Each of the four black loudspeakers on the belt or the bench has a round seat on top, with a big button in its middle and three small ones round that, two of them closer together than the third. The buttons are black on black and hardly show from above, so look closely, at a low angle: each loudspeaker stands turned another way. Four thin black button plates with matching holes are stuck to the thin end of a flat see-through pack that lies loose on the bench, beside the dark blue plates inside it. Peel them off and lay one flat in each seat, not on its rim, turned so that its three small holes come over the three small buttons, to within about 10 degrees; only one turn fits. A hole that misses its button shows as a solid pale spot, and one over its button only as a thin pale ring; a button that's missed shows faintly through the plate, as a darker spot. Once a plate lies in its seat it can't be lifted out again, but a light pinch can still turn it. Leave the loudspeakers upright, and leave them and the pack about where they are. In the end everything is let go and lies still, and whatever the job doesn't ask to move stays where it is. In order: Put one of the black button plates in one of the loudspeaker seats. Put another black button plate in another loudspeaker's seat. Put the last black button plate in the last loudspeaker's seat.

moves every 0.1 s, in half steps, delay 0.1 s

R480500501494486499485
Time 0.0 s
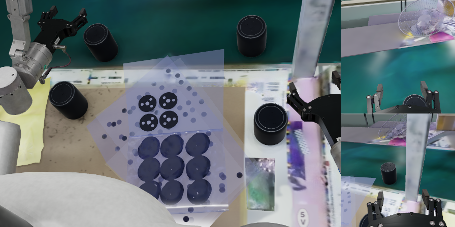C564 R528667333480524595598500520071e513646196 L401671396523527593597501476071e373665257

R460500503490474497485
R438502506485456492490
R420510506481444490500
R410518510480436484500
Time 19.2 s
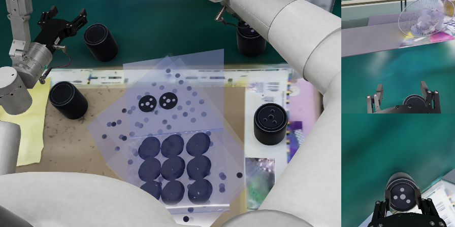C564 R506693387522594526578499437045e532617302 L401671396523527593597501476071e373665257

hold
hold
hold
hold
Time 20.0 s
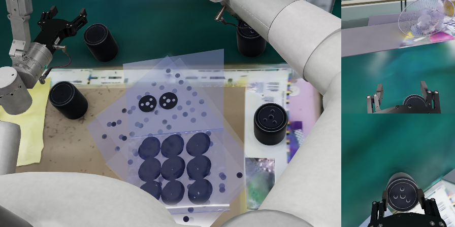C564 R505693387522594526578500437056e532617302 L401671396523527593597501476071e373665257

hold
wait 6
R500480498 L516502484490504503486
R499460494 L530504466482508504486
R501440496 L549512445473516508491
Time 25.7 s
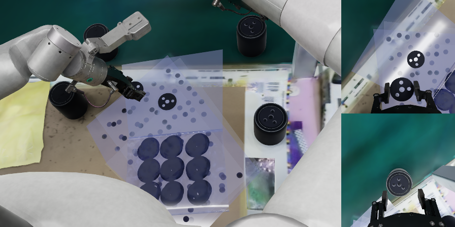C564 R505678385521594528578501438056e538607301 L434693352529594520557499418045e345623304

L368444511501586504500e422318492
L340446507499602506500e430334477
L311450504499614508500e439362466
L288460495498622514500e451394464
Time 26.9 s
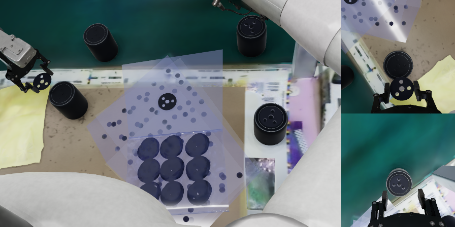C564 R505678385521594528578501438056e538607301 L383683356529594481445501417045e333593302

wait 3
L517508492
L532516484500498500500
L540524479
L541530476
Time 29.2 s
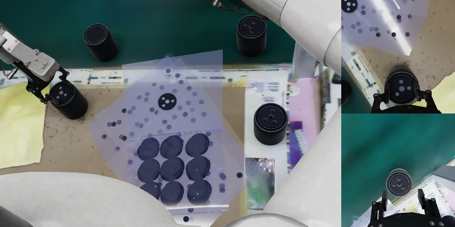C564 R505678385521594528578501438056e538607301 L392690351529594481445500416045e336593304

hold
L500500500500498500514
L500500500500498500512
L500500498500500500509
hold
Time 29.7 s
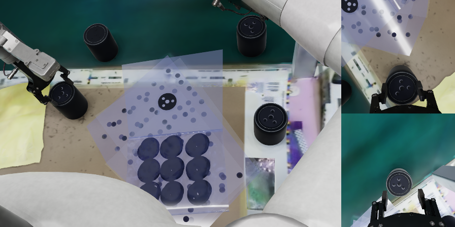C564 R505678385521594528578501438056e538607301 L392690351529594481446500416056e336593304

hold
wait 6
L514482500
L528464500
L567456501
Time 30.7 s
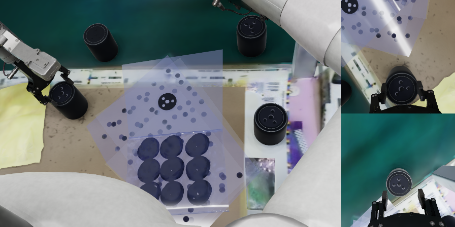C564 R505678385521594528578501438056e538607301 L394687351529594481446500416056e337593305

L595460500502504500500
L616484495500506500500
L625504496
L624526494500506500500
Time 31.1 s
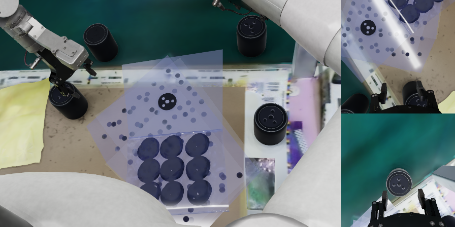C564 R505678385521594528578501438056e538607301 L416684351528594481445500416056e346592312

L622538494
L618552493
L614558493498504498500
L594556492
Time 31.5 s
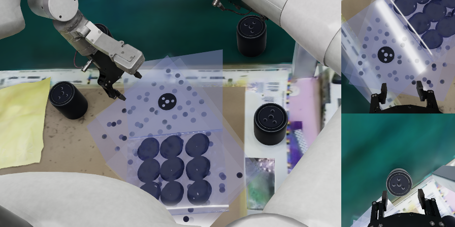C564 R505678385521594528578501438056e538607301 L440693350528594481443500418056e362598320

L578552492
L554540495
L538530495
L520514499
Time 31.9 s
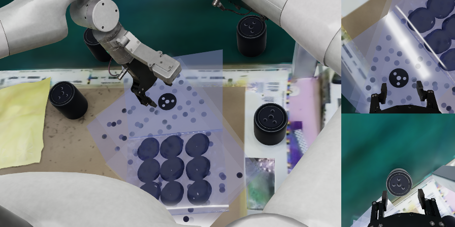C564 R505678385521594528578501438056e538607301 L451702350528594481443500418056e373604323

L510504499
hold
hold
L504498498
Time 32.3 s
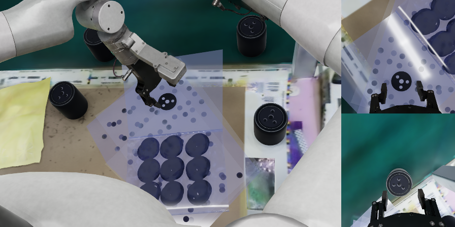C564 R505678385521594528578501438056e538607301 L452702350528594481443500418056e375606324

L504498498
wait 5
L500516498
L498534498
L496540501
L496538501
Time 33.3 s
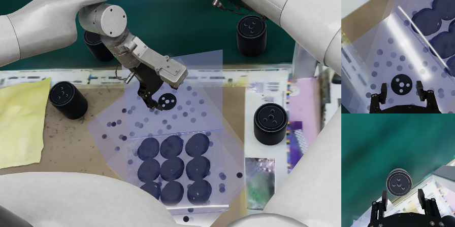C564 R505678385521594528578501438056e538607301 L452707349529594480443500418056e376608323

L498526500
L496518501
L498512502
L498512502
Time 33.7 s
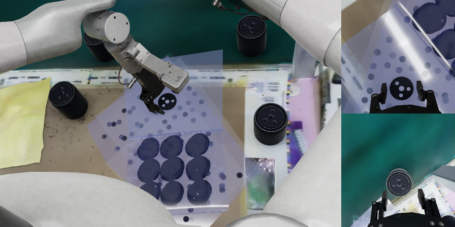C564 R505678385521594528578501438056e538607301 L452711349529594480443500418056e377610323

L498508502502502502483
L496504502502502502483
L496504502502500500487
L496504502500500500495
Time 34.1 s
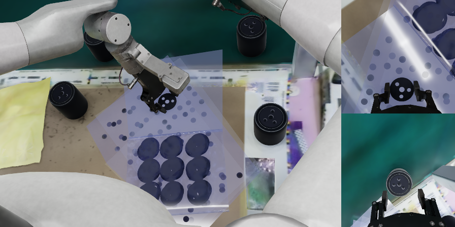C564 R505678385521594528578501438056e538607301 L452711349528594480442500418045e378610323

L496504502500500500495
L496504502502500502495
L499496504502500502505
L501488506
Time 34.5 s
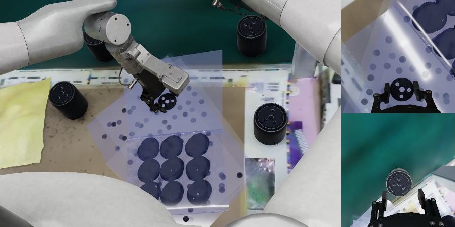C564 R505678385521594528578501438056e538607301 L452711349528594480442500419045e377610323

L501468506
L503452506
L501442508
L501440508
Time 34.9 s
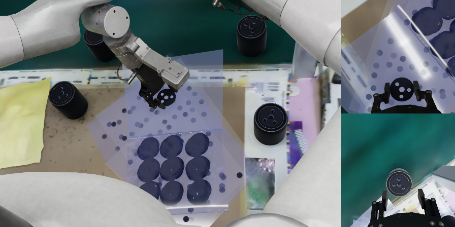C564 R505678385521594528578501438056e538607301 L453704349528594480442500419045e376606324

L501462506
L499486504
L496498501
hold
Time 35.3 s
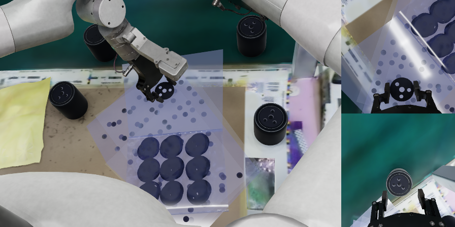C564 R505678385521594528578501438056e538607301 L453699350528594481442501419045e374603324

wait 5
L491486509500486500500
L480472517500472500500
L462460533500458498500
L449454543500446498500
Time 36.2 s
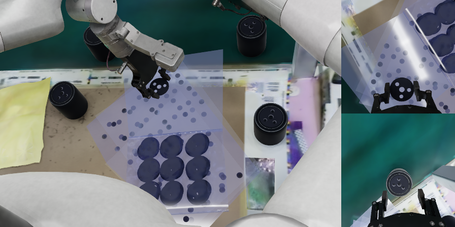C564 R505678385521594528578501438056e538607301 L449694353531594485458499409045e368601322

L436454553502438500500
L431456555502434500500
L425462558500432500500
L425468558500432500500
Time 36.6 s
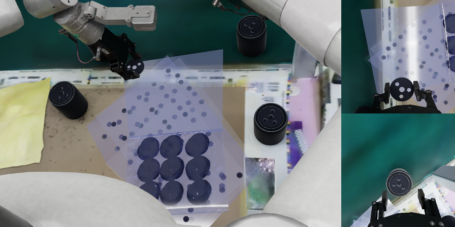C564 R505678385521594528578501438056e538607301 L435685365534594502506500400045e354600317

L425476558502434500500e449530466
L423480558502434498500e457538467
L423486556500432498500
L421492559500432500500
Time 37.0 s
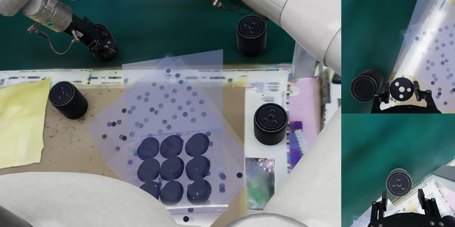C564 R505678385521594528578501438056e538607301 L418680378528594519554501416045e345606311

L432500551500442498500
L443506540500452498500
L459508527498466498500e499508496
L471508522498476500500e500494502
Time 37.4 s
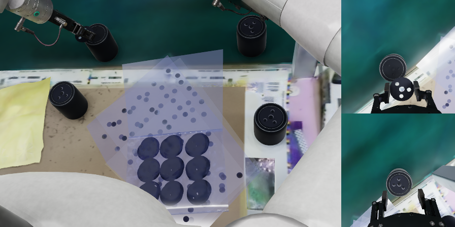C564 R505678385521594528578501438056e538607301 L407681386521594527580499440045e344613308

L482502516502488502500
L497500506
hold
hold
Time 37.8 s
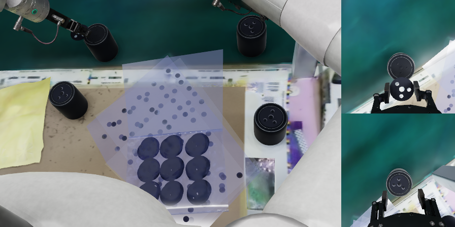C564 R505678385521594528578501438056e538607301 L405681388519594529583500444045e345612309

hold
L508512513
L517522524500498500500
L526534527
L528540529e538490527
L518538516e525484521
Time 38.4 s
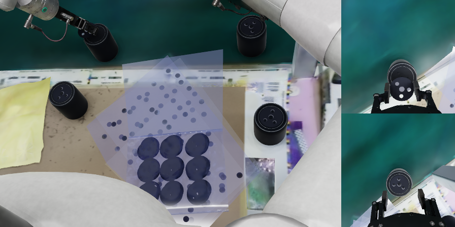C564 R505678385521594528578501438056e538607301 L409687393520594529584499445045e349613312

L505526509
L501518504
L502512502
L502508500
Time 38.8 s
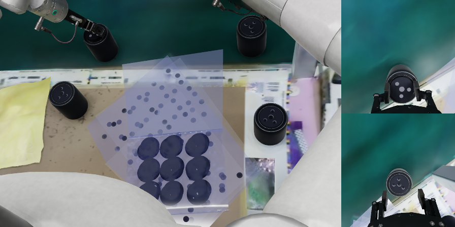C564 R505678385521594528578501438056e538607301 L409691394519594529584500445045e352611314

L502504500e501488504
Le501488504
hold
hold
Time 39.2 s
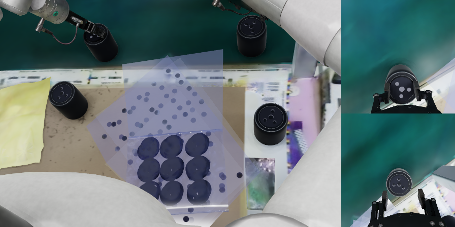C564 R505678385521594528578501438056e538607301 L409692394519594529584500445045e352610314

hold
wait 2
L500500500500498500514
L500500500500498500513
L502500498500500500509
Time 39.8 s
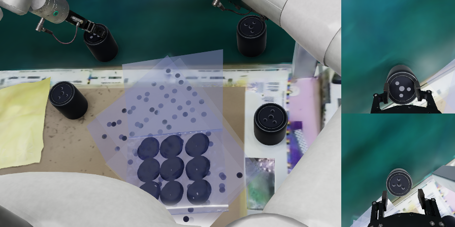C564 R505678385521594528578501438056e538607301 L409692395518594529584500446055e352610314

hold
hold
hold
hold
hold
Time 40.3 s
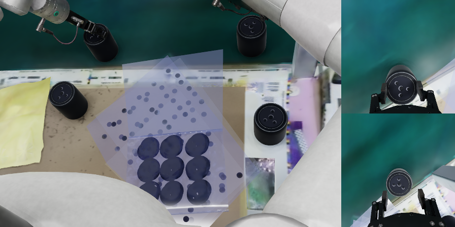C564 R505678385521594528578501438056e538607301 L410692394519594529584500446056e351610314

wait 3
L496480499
L496458497
L491438489
L485432480
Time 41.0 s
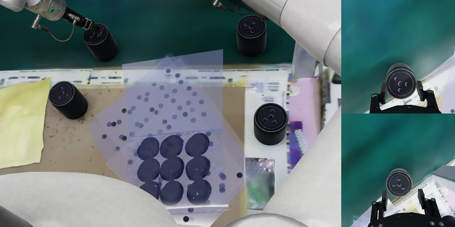C564 R505678385521594528578501438056e538607301 L409685392519594528584500446056e349607313

L484446482e468454488
L488462485e477452491
L487480494
L494492501
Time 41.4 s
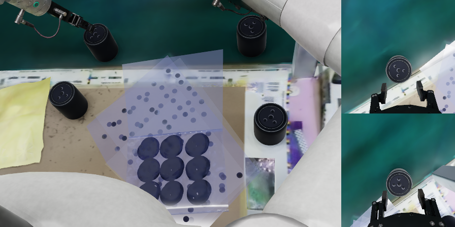C564 R505678385521594528578501438056e538607301 L406677389519594529584500446056e345602311

hold
hold
hold
hold
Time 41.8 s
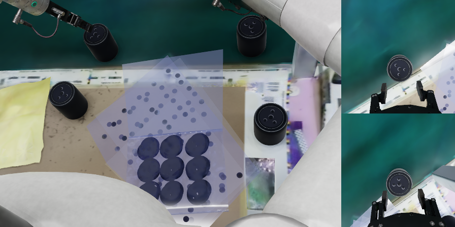C564 R505678385521594528578501438056e538607301 L406677389519594529584500446056e344601311

hold
hold
hold
hold
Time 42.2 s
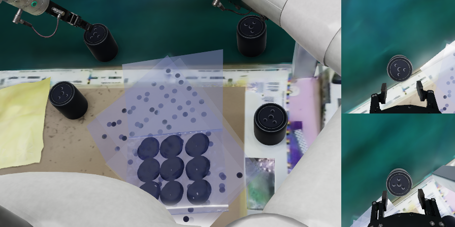C564 R505678385521594528578501438056e538607301 L406677389519594529584500446056e344601311

hold
hold
hold
hold
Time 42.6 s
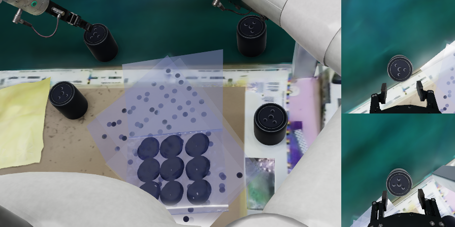C564 R505678385521594528578501438056e538607301 L406677389519594529584500446056e344601311

done
